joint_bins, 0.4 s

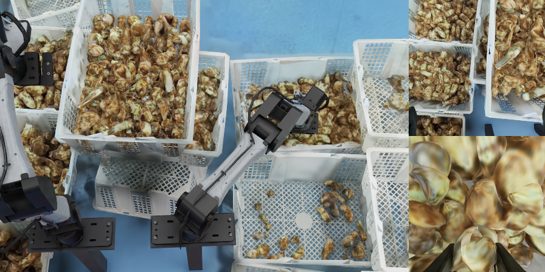R joints -42 182 128 -14 0 -34, 420 -527 109, 28 -24 -93, -17 -96 20, 31. L joints 13 77 99 -83 6 11, 276 197 702, 49 1 -87, 1 -100 -1, 98. Camera -352 -164 1627, 44 -2 -90, -4 -100 0

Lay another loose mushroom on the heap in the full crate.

128 127 126 129 128 128 74 128 128 128 128 128 128 255
